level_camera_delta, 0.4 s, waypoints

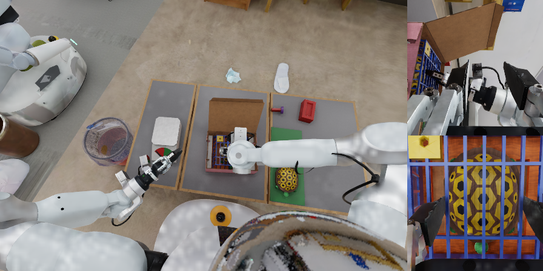R 123 869 260, 2 94 33, 100 -1 -5, 75. L -107 731 214, 74 0 67, 0 -100 0, 37. Camera 1183, -1 93 36, 100 1 0

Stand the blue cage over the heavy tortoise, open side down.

R499512499500500500489 L500500500500500500499
